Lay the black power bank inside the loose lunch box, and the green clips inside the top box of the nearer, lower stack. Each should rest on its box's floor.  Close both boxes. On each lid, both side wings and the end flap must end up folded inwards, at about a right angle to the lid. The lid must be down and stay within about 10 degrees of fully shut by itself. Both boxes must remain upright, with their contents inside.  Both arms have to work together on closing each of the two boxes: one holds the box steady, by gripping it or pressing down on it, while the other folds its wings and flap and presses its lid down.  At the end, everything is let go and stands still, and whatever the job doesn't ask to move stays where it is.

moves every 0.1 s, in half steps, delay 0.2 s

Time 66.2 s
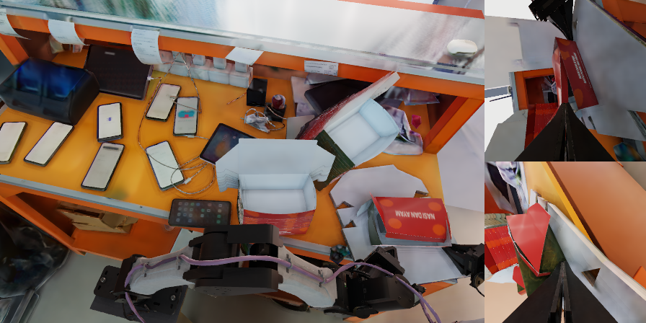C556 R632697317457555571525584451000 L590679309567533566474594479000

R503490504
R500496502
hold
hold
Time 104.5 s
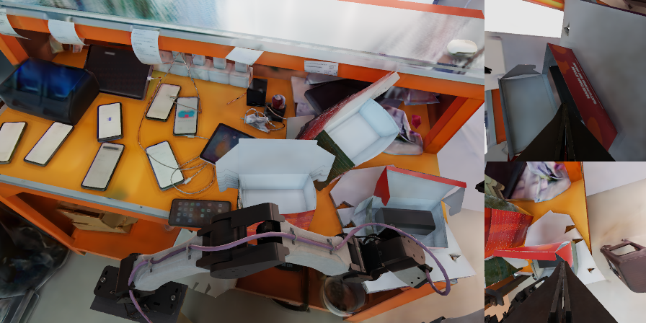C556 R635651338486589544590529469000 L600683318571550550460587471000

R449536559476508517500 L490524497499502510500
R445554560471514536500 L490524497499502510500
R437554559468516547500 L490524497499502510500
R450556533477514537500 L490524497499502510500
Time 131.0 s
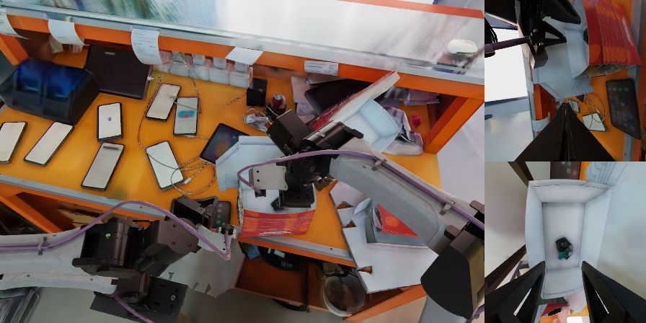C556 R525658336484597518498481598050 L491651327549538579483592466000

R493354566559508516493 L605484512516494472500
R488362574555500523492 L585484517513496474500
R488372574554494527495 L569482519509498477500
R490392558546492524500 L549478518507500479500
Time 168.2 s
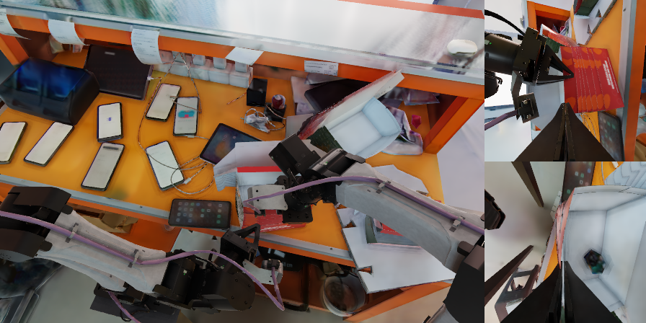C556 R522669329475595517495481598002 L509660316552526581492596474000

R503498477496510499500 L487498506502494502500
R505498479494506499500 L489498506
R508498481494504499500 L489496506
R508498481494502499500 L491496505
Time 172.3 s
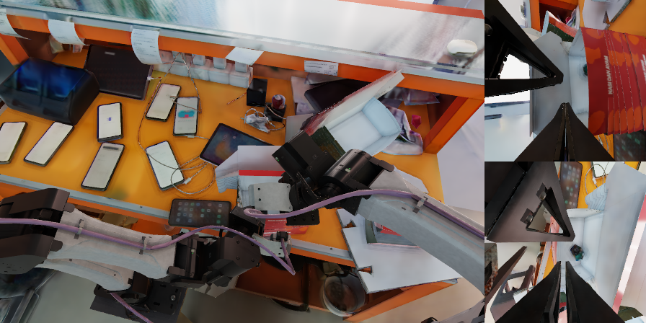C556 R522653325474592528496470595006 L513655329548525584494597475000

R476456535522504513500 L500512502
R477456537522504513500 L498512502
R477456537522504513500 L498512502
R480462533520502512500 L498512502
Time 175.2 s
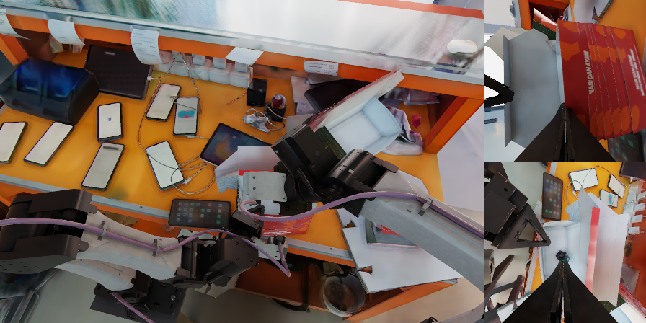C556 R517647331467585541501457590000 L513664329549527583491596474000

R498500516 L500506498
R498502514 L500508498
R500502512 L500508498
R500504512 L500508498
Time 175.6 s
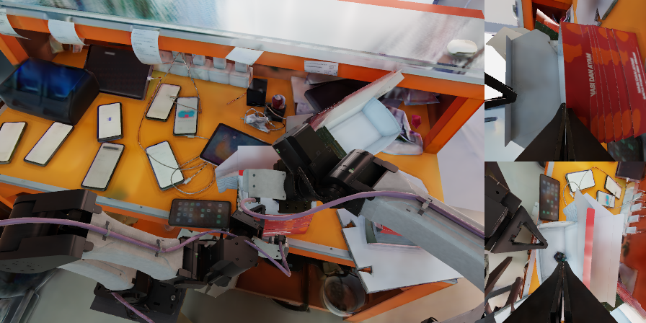C556 R517647332466584542502456590000 L513664329549526583493596475000

R499504508 L498508498
R497506504 L498506498
R496506501 L498506498
R496506501 L498506498
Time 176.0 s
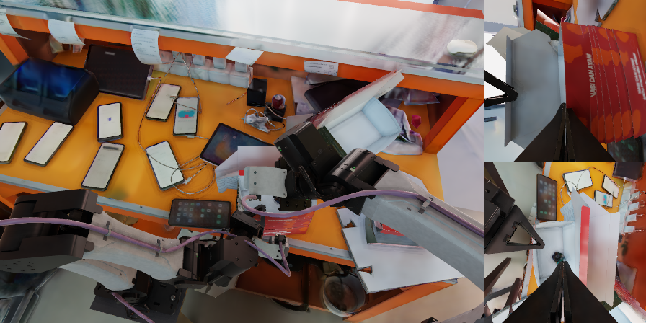C556 R518646334466583544503455589000 L513664329549525583493596474000

R498506500 L498506498
R500506500 L498506498
R500506500 L498506498
R500506500 L498506498
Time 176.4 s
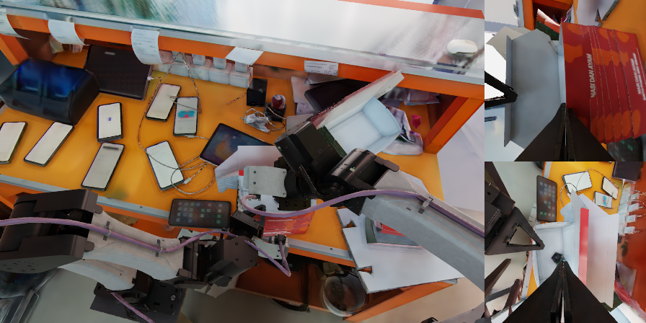C556 R517646334465583543503455589000 L513664329549525583494596474000

L498506498
L498506498
L498506500
L498506500
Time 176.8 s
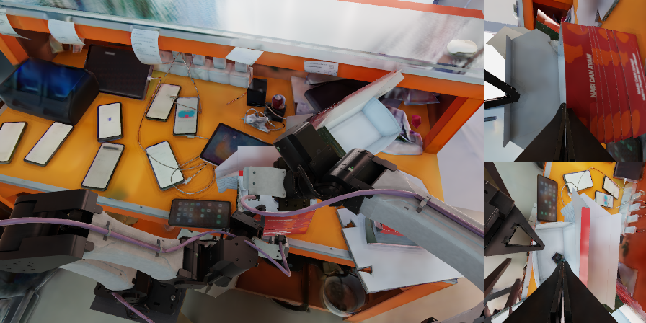C556 R517647334466583543503455589000 L513664329549525583494596474000

L498504500
L498506500
R500490518504500497500 L498506500
R501482534508502497500 L498504500
R501474550516502498500 L498504500
R501464554524502499500 L498506500
R500460559530502500500 L498504500
R497458565534502499500 L498504500
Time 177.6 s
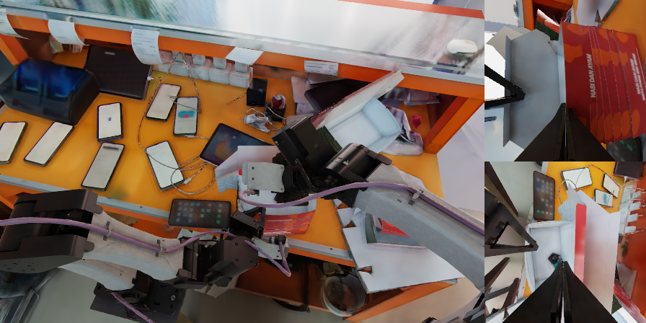C556 R517647338467583545502453588000 L513664329549525583494596474000

R497462569534502499500 L498506500
R497466569534502498500 L498506500
R497470553526502499500 L498504500
R497472535520502499500 L498506500
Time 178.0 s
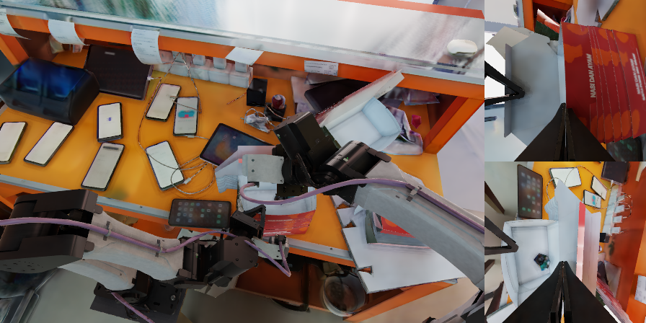C556 R517645346467578554501443582000 L513664329549525583494596474000

R505460507526502501500 L498504500
R512446486536504501500 L498504500
R518434482549504502500 L498506500
R512410486559502504500 L498504500
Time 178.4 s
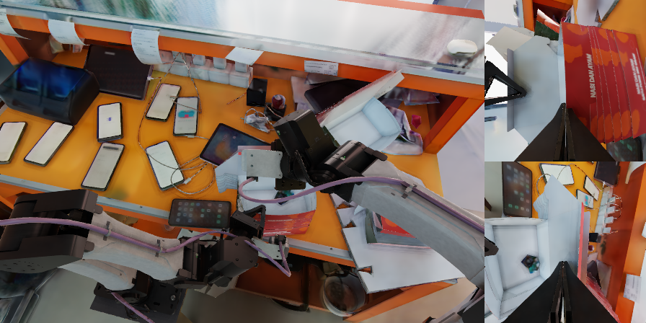C556 R519646348469574560500438578000 L513664329549525583494596474000

R500398514570502507500 L498504500
R497400535573504506500 L498506500
R494414545573506506500 L498504500
R492420547575506506500 L498504500
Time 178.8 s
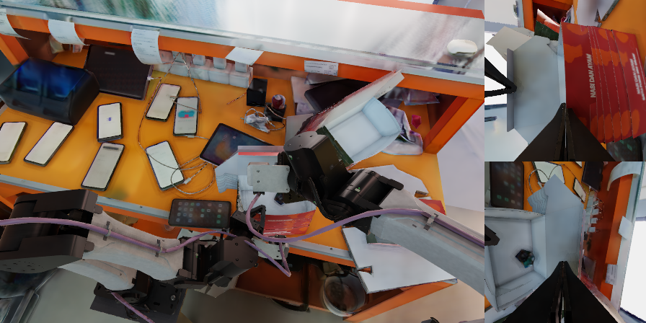C556 R520640346469558575497421561000 L513664329549525583494596474000

R494426547576504508500 L498504500
R494428547576504510500 L498504500
R495428537560504512500 L498504500
R495430527544504512500 L498504500
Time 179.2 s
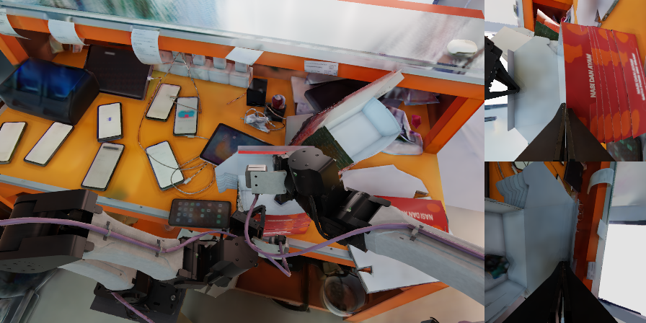C556 R519640351468536588494407536000 L513664329549525583494596474000

R496432517530504512500 L498504500
R501442510522506511500 L498504500
R505456507515506510500 L498504502
R505464505511506509500 L498504502
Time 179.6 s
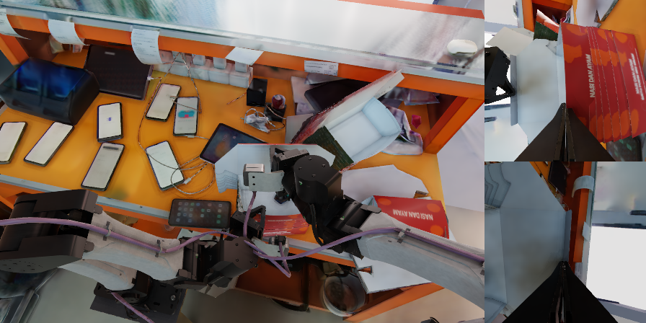C556 R518636353466523591496403523000 L513664329550526583493596474000

R504474503507506507500 L498504502
R504482501504504503500 L498504502
R502488500 L498504502
R500490500 L498504500
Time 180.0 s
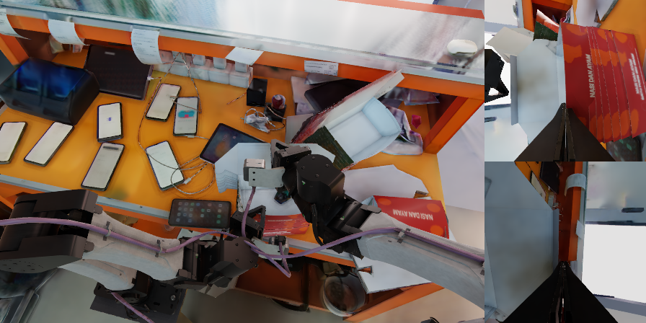C556 R518633354469518593499402519000 L513664329550526583493596474000

R498492498
R498492498 L498504500
R500492498 L498504502
R500494500 L498504502
R500492500 L498504500
R500494498
R498494498
R500494498 L498504502
L498504502
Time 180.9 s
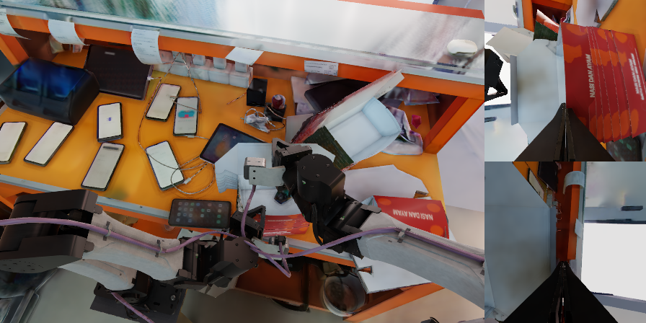C556 R519632354469518593500402518000 L513664329550526583493596474000

L498504502
hold
R500504500
R498504500
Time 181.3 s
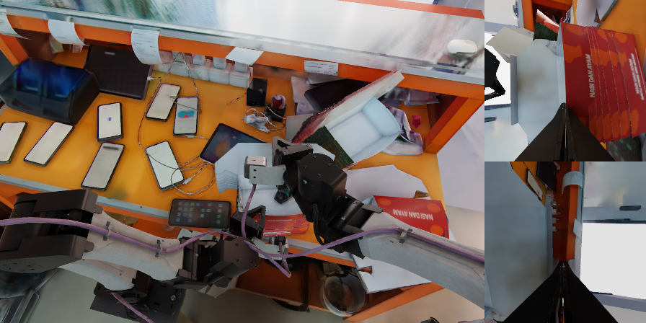C556 R519631354469517594500402518000 L513664329550526583493596474000

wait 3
R499502506
R500502512496500501500
R498504516 L498504500
R498510518494498499500
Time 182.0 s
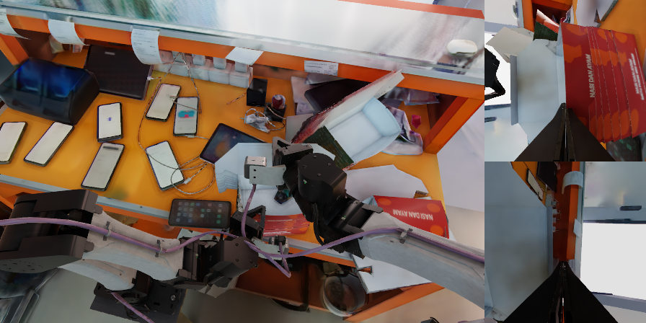C556 R519631355469517594500402518000 L513664329550526583493596474000

R501520522492498499500
R499526520490498497500
R494536517490498497500
R493542509492498497500
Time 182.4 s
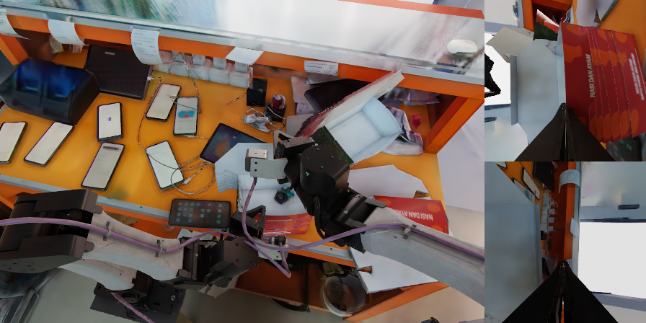C556 R520628357469517594501402518000 L513664329550526583493596474000

R493548507492498497500
R495544507494498497500
R497546504494498499500 L498504500
R498550500494498499500
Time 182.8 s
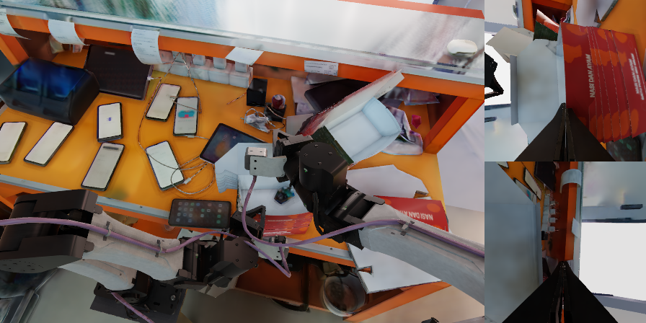C556 R519629358469518593501402519000 L513664329550526583493596474000

R500552498
R500552500 L498504502
R498550498 L498504502
R498548498 L498504502
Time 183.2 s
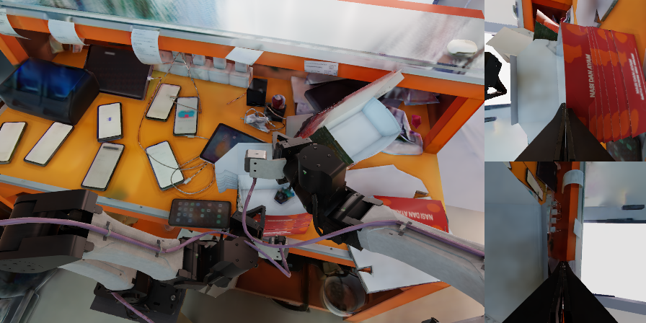C556 R519631357469519593500402520000 L513664329550526583493596474000

R498550498
R496546499
R496540501
R496538501
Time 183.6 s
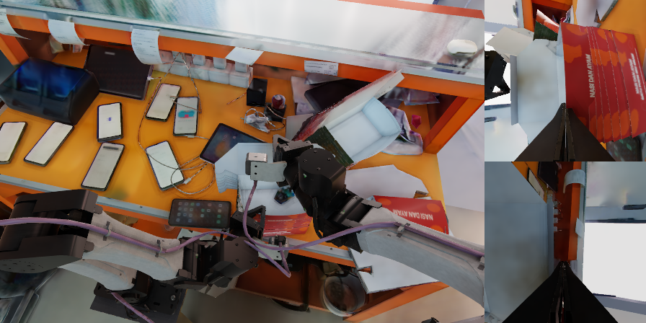C556 R519633357469519593501402520000 L513664329550526583493596474000

R496538501
R496536499
R498524498
R498514500
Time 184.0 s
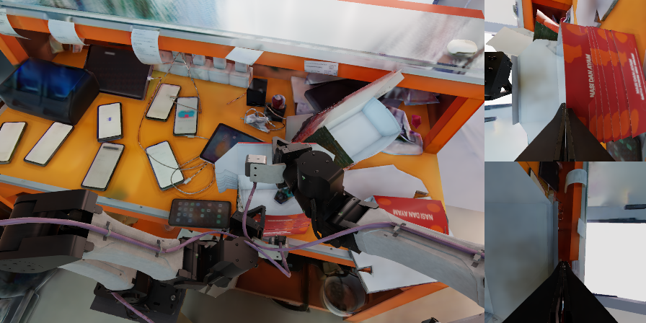C556 R519636357469520593500402521000 L513664329549526583493596474000

R500502500
hold
hold
R500486500
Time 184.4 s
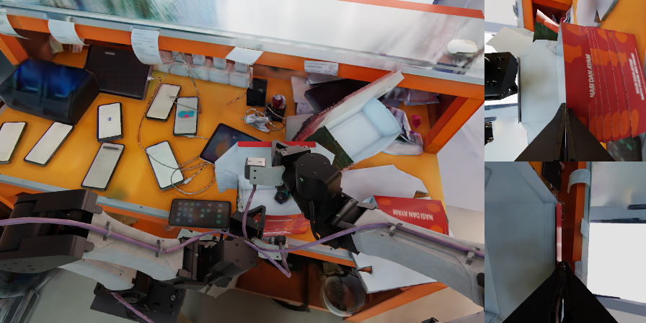C556 R519637357468520593500402522000 L513664329549526583493596474000

R500470500
R522442485476514505515
R544416470453526512515
R581418455434536523528
R614450445423540524517
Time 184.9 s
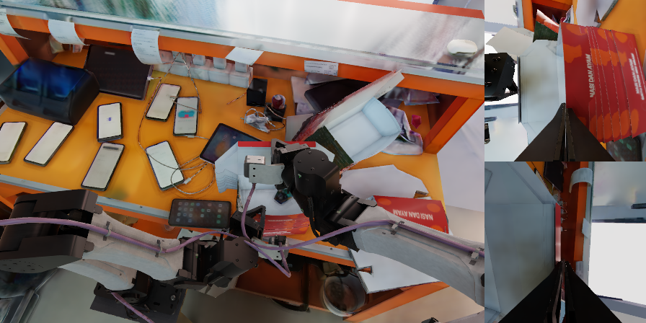C556 R519633357471528591503405530014 L513664329549526583493596474000

R632524442410536524525
R639578449402530523517
R619606456401520529526
R592600462406514539517
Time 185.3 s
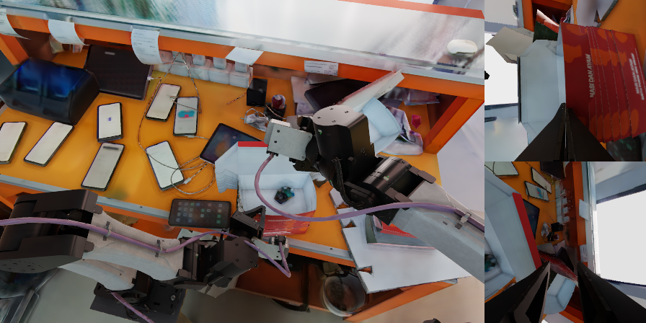C556 R535625354480553582526422557047 L513664329549526583493596474000

R544586484419504545514
R506580501428498548506
R484558502445492542500
R477534497458492534500
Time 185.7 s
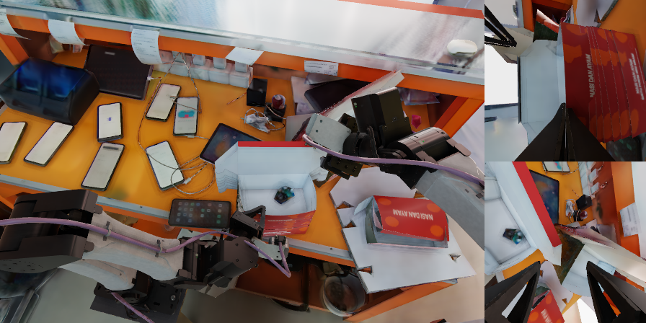C556 R550641356475579557544457579068 L513664329549526583493596474000

R480502487477492523500
R484486486488494516500
R492482485493496509500
R498484488497498504500
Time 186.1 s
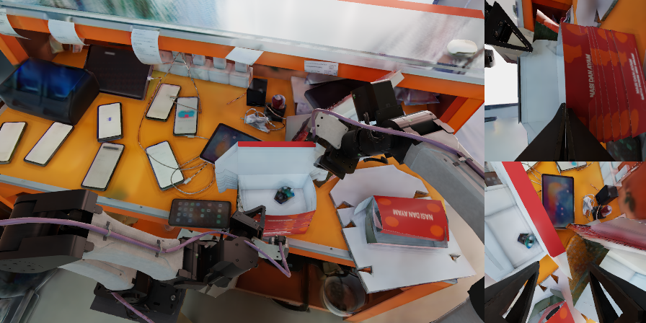C556 R547647357463583543547477585069 L513664329549526583493596474000

R501484492
R503486494
R503486494
R501490496
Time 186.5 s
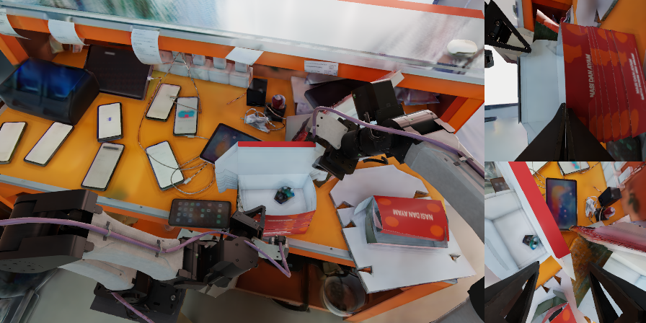C556 R547647356462583541547479586069 L513664329549526583493596474000

R501494496
R500494498
R500494500
R500494500
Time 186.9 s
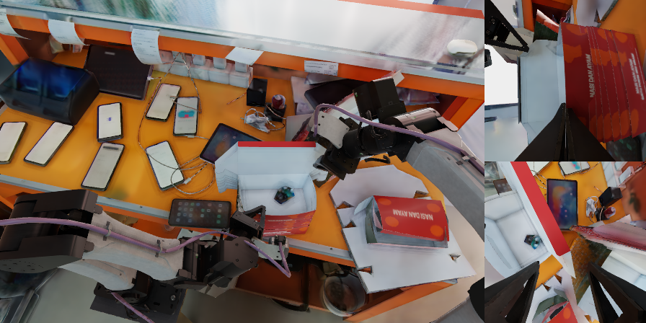C556 R547646355461583540547480586069 L513664329549526583493596474000

R500494500
R500496500
R500496500
R500496500
R500496500
R500496500
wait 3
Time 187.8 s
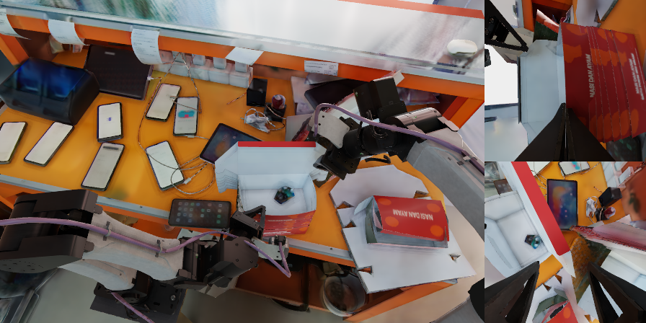C556 R547645355461583541547480586069 L513664329549526583493596474000

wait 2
R495504505494512501505
R487504508488526504505
R491520505488526504500
R494540503488520502500
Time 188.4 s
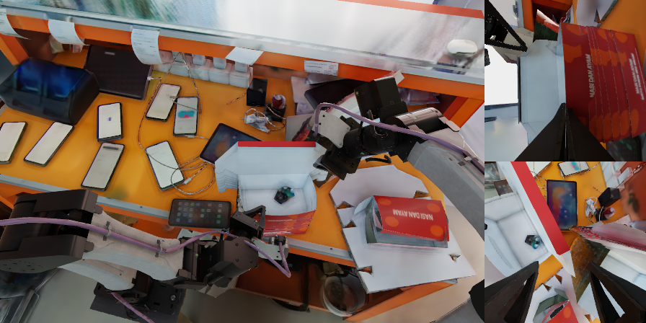C556 R547644356462582542550480584073 L513664329549526583493596474000

R500564500490512497500
R504574497492508497500
R501554492496506497500
R500530488
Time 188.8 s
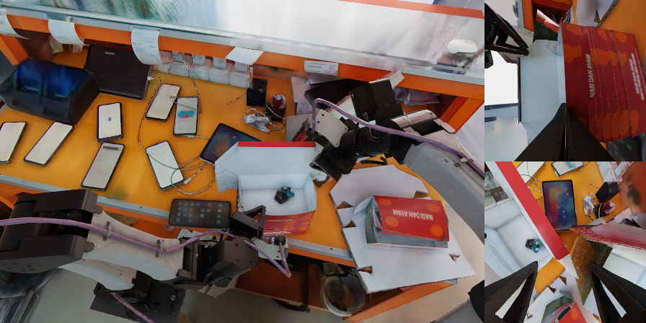C556 R546649355463583541556484582073 L513664329549526583493596474000

R507510465495500495500
R519502443493496493500
R515506427489494491500
R508516420485492490500
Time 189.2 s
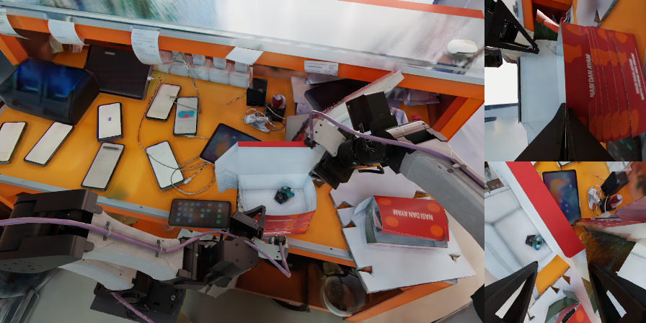C556 R547651352464584541556485582073 L513664329549526583493596474000

R488524425483492490500
R474526429485494490500
R462526441487496494500
R455524453489500495500
